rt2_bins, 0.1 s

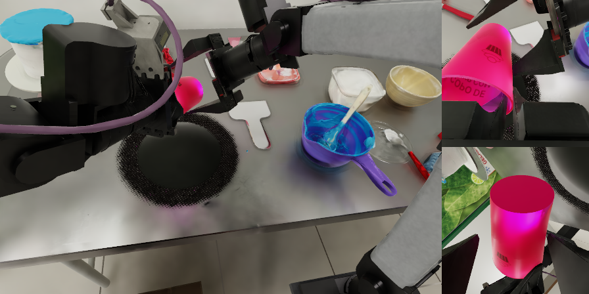R 377 -42 178, 28 73 -62, -62 -36 -70, 86. L 312 -22 187, 76 -53 -37, -49 -85 20, 7. Camera -15 -19 502, 59 -16 -79, -17 -98 8

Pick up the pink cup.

0 129 130 127 128 128 129 2 128 128 128 128 128 128 255
